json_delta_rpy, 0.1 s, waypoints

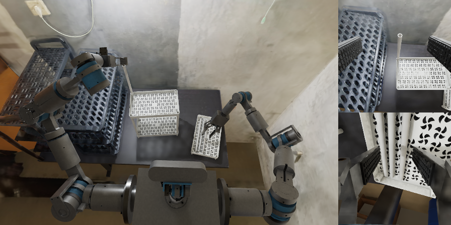R 467 -203 93, -21 35 -91, -19 -93 -31, 49. L 536 288 676, 70 7 -71, 10 -100 0, 92. Camera -105 6 1318, 52 3 -86, 3 -100 -2

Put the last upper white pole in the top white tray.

{"right": {"position": {"x": 75.3, "y": 49.4, "z": 91.9}, "rotation": {"roll": 0.1, "pitch": -22.9, "yaw": 14.9}, "grip": 0.55}, "left": {"position": {"x": 0.8, "y": 0.5, "z": -0.9}, "rotation": {"roll": 0.0, "pitch": -0.1, "yaw": -0.7}, "grip": 1.00}}
